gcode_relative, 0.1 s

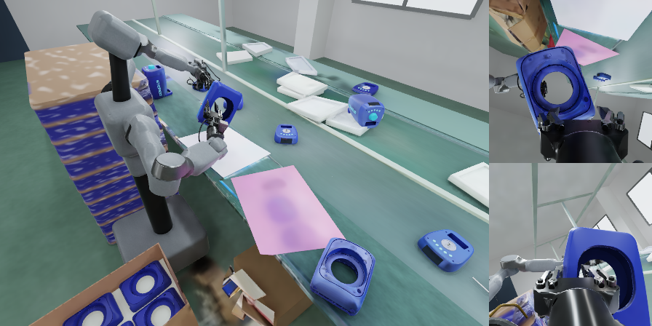R 378 -111 361, 42 86 28, 85 -27 -44, 37. L 500 8 338, -2 -99 -15, 95 3 -30, 78. Camera -156 -1160 936, 44 63 -64, 82 -57 0

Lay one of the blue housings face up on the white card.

T1 G91 G1 X-0.5 Y0.6 Z-0.2 A0.0 B0.0 C0.0 S0.0
T2 G91 G1 X-0.5 Y-9.2 Z-15.7 A-2.3 B4.7 C-2.7 S77.8
